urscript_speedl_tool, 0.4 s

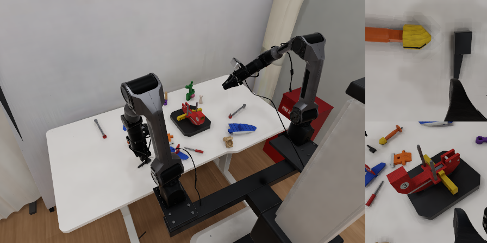R 218 635 951, -79 60 -13, 0 21 98, 21. L -185 773 608, 1 100 1, 72 -1 -69, 30. Camera 840, 0 68 73, 100 0 0

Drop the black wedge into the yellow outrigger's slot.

speedl(in_tool([0.000, 0.000, 0.000, 0.00, 0.00, 0.00]), a=5) # right
rq_move(203) # right
speedl(in_tool([0.001, -0.004, 0.100, 0.00, 0.00, 0.00]), a=5) # left
rq_move(177) # left
